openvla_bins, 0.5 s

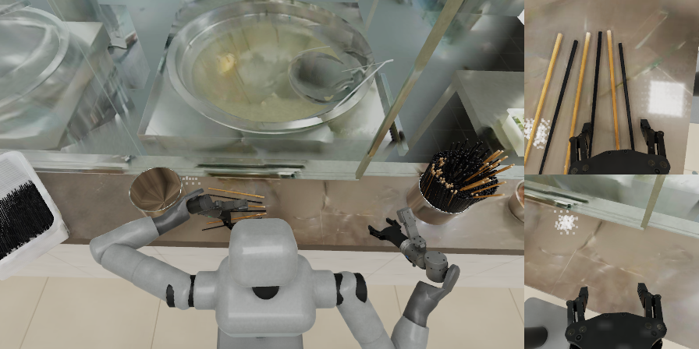R 442 188 1091, -29 -35 89, 93 -32 18, 72. L -127 189 1269, 40 32 86, 17 90 -41, 72. Camera 1202, 2 -53 -85

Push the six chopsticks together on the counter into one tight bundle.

128 128 128 128 128 128 255 127 131 133 128 128 128 255
